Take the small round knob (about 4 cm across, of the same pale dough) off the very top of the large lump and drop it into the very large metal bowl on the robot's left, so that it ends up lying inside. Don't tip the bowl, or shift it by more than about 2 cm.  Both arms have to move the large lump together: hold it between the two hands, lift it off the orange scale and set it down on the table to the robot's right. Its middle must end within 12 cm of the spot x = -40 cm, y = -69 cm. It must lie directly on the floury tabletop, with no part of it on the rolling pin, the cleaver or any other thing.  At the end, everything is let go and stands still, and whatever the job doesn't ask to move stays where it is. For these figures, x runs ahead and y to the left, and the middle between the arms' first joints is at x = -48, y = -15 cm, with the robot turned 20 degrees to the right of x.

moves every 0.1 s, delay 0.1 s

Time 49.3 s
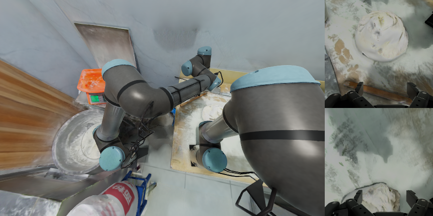C567 R646669267476595518434498425088 L580664348526591468426498433087

hold
hold
hold
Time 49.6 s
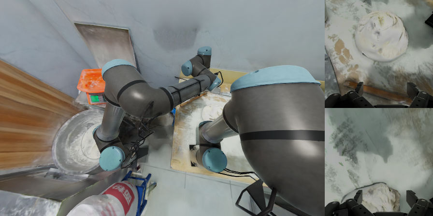C567 R646669267476595518434498425088 L580664348526591468426498433087

done
